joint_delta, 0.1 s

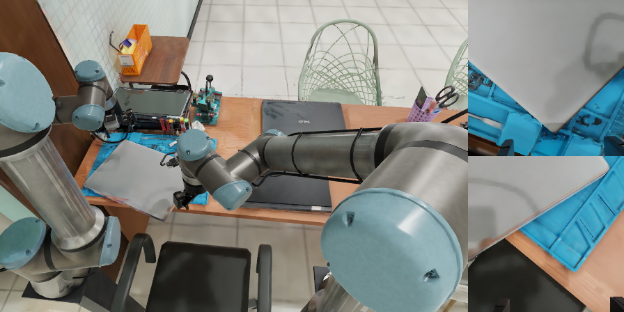R joints 138 -84 125 -138 -92 188, 224 33 92, 11 7 -99, 64 -77 2, 87. L joints -78 -98 -128 -36 92 -14, 487 377 75, 14 6 -99, -44 90 -1, 80. Camera -219 -116 887, 61 6 -79, 9 -100 0

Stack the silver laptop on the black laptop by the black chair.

R604611393490476707501 L500500500500500500499
